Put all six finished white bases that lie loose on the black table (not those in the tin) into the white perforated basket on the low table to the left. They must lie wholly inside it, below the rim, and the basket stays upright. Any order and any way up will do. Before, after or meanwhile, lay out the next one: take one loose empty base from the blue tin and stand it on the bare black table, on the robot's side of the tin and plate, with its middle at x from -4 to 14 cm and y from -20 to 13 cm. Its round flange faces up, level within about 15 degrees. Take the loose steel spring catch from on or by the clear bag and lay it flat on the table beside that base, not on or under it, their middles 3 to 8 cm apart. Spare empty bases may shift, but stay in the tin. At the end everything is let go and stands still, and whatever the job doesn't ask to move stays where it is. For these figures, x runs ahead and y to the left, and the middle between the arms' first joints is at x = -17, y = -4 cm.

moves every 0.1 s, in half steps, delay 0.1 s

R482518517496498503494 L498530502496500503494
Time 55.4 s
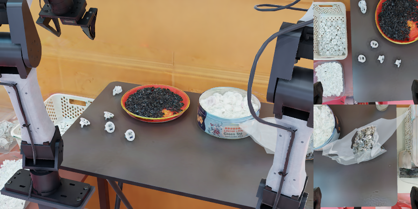C530 R590584443514590542595499470098 L446584490516590541595497468098

R466536535494496503494 L498558502492500503494
R456550546492496503491 L496582501488500504489
R454554550491498505493 L494582499491498505492
R458552546491500505500 L494576497493498505500
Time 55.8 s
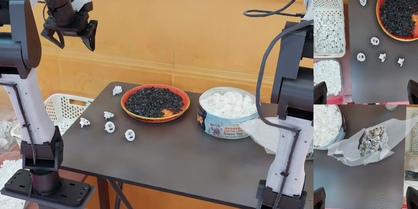C530 R584589448511591540597500474088 L446595491515592535595496469087

R458552548490500503492 L494572497493498507491
R456552548490500503492 L492574497493498507491
R454556550490500503500 L492576499493498507500
R470540534492502503500 L494550497495500505500
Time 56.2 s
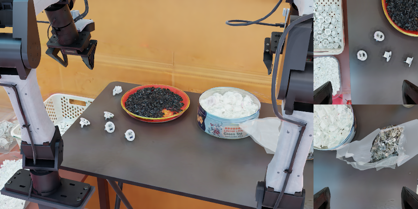C530 R576597456507593536597501477079 L445609491513594530595497469077

R470540534492500503493 L496554497493500505491
R463542541494498503493 L496566503493500505491
R454552550492496503500 L494586501489500508500
R452556547488496504493 L494592499487500508492
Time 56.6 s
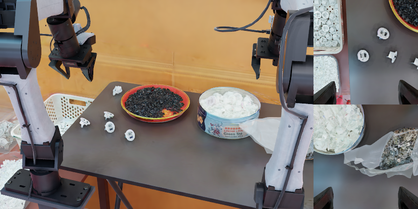C530 R572602462506594533598502478072 L445616492512595528595497470069

R455554544490498503493 L494590499487500508492
R457546544492498503500 L494588497487500508500
R458544546494498503494 L496588497487500508492
R458542548494498503494 L496590497487500508492
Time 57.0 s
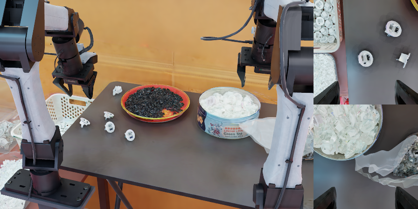C530 R563613469502597526598503482064 L444633492509597522596498470060

R462534547496498503500 L496580497487500506500
R459530554498496502494 L497552494491500505500
R454526563501496504494 L499524494495500505500
R462516551 L500508498
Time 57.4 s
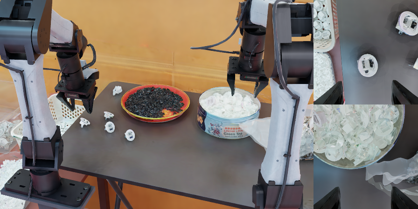C530 R557621475500598520599503483055 L443644492507599516596498471054

R464516547503496504495 L500506498
R464512547503496504495 L500504498
R460512550505496505500 L500506498
R469510538503496504500 L500504498
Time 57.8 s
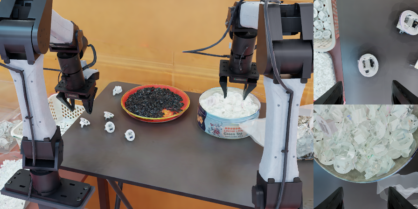C530 R553626479500599517599503485050 L443644492506599515596499470054

R472506534503498504495 L500504498
R474502536505498505495
R474502532505498505500
R474504530503496506500
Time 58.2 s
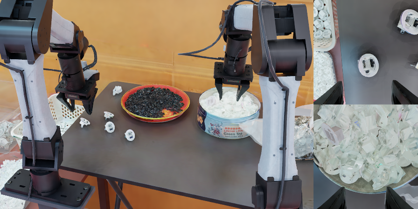C530 R550629483499599516599503485045 L443645492505599515596499470054

R474502530505496505500
R474500530505496505500
R473500528504496503500
R476500529504498503500
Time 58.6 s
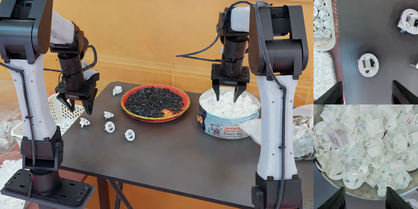C530 R549631485498599514599504486045 L443645492505599515596499471054

R479498525504498503500
R485496520504498503500
R486492518504498503500
R486490518504498503500
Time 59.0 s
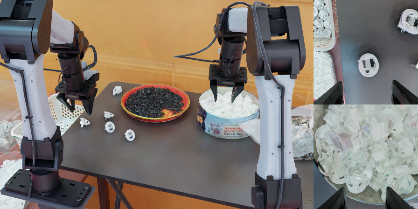C530 R548632486498599514599504486045 L443645492505599515596499471054

R486492518506498503500
R486494516504498503500
R487496512
R491496509
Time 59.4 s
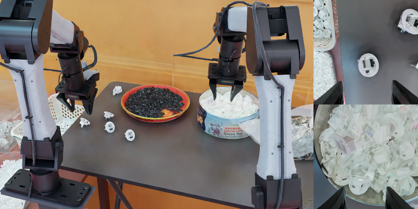C530 R547631487497599515599505487045 L443645492505599515596499471054

R495498505
R499498504
hold
hold
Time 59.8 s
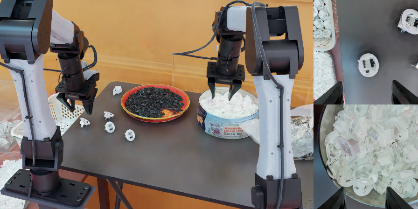C530 R546631488496599516599506487045 L443645492505599515596499471054

hold
hold
R500516500 L502520502
R498534502 L505540505
R499540496 L504552501
